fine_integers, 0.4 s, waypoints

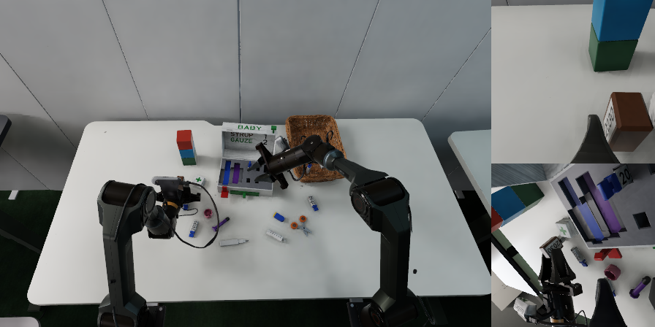R 420 -8 127, 7 74 -67, -57 -52 -64, 35. L 425 249 51, 88 -6 -47, -6 -100 0, 45. Camera -89 43 963, 55 -2 -84, -2 -100 1
41976,-750,12743,-21978,7286,2274,3456,42509,24940,5129,26592,-843,16066,4548

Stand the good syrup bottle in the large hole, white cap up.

41969,-740,12799,-21970,7209,2263,3468,43444,24914,4749,26570,-904,16013,4632
